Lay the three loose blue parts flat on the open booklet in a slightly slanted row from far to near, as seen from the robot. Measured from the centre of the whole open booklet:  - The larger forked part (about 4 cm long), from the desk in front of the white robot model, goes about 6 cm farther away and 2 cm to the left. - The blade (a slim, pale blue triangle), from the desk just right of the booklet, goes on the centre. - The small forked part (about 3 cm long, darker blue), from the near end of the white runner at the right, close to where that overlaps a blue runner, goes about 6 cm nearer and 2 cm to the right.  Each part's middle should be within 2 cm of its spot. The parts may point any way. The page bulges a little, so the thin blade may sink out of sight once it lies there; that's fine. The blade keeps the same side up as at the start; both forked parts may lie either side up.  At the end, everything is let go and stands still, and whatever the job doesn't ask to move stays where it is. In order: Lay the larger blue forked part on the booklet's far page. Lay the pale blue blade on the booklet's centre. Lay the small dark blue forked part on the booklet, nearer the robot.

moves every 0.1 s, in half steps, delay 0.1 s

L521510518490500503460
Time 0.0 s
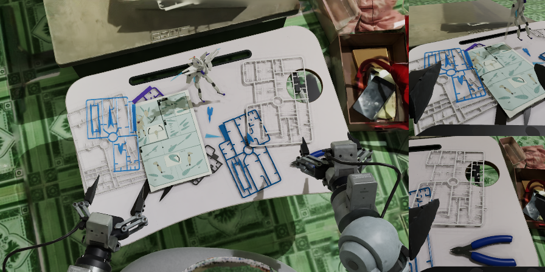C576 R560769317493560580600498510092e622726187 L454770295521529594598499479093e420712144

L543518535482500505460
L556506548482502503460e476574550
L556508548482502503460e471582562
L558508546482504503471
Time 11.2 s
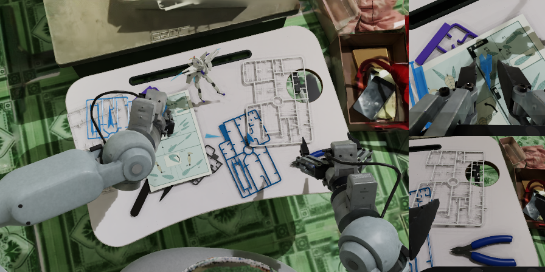C576 R560769317493560580600498510092e622726187 L472799341514582556597500476021e381717261

hold
L501486492500504500500
L505472486498506502500
L511472485494518506500
L517476489495528510500
L513484489493530513500
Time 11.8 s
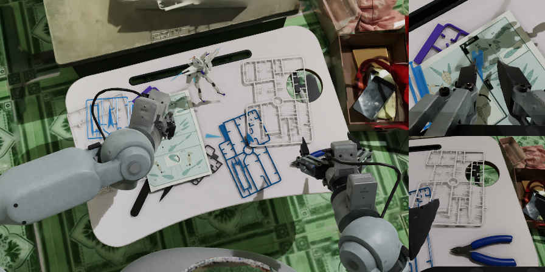C576 R560769317493560580600498510092e622726187 L474796338516584552594502467021e381715262

L519490485491532513500e502460532
L521492488493532511500e505456540
L517496489493532513500
L515500489491530515500
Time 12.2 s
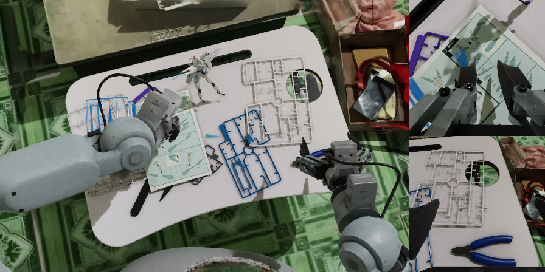C576 R560769317493560580600498510092e622726187 L478794334520589542583507445021e381707269

L519498491493530513500
L516496493493532513500
L513498491493532515500e543392569
L512498493493530515500
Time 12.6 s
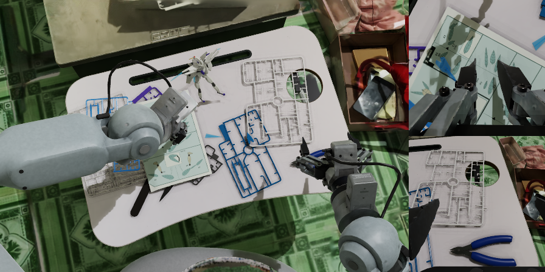C576 R560769317493560580600498510092e622726187 L483794331521593531567510427021e387692281

L512498493493530515500
L512500493493532515500e566412551
L514498493493532515500e572414547
L512498497493530515500
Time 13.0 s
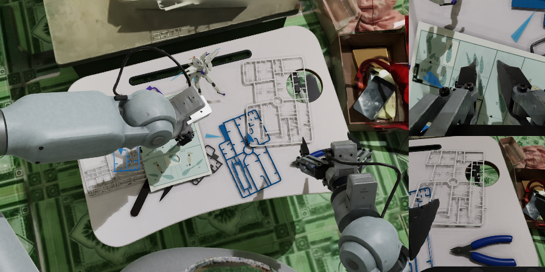C576 R560769317493560580600498510092e622726187 L487795328518596520547510412021e399674292

L514498495493530513500
L514500495493530513500e574442528
L516500495493530515500e582444526
L516500499495532514500
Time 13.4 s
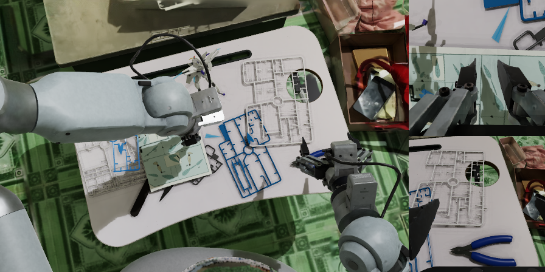C576 R560769317493560580600498510092e622726187 L491795325513599510525507403021e414662298

L516500499493532513500
L516502501493528513500e587460513
L517502507495524510500e593456509
L509502507497518508500
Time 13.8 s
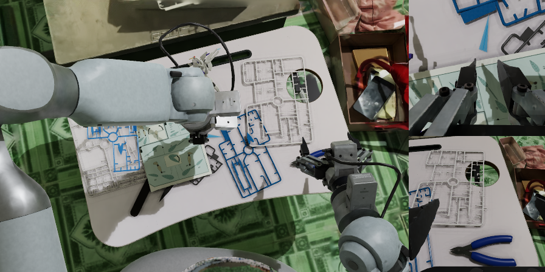C576 R560769317493560580600498510092e622726187 L495795323507600503504503400021e428655302

L505504510500510506500
L511504507500508504500e544488501
L512504503498508504500e546488501
L511504507498508504500
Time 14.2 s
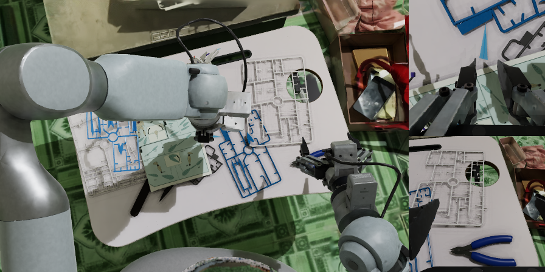C576 R560769317493560580600498510092e622726187 L498797323502600500492501400021e440652303

L507502508
L502502506
hold
hold
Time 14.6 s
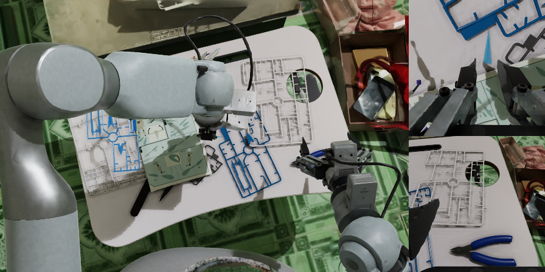C576 R560769317493560580600498510092e622726187 L499797325501600500490500401021e444652303

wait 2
L500506498
L500512496
L500508498
L500508500
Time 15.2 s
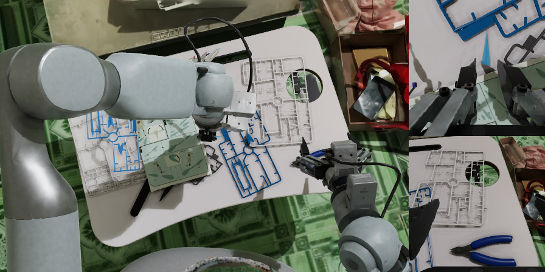C576 R560769317493560580600498510092e622726187 L499798324501600499490500401021e444652303

L500512502
L498508500
L498508502
L500512502
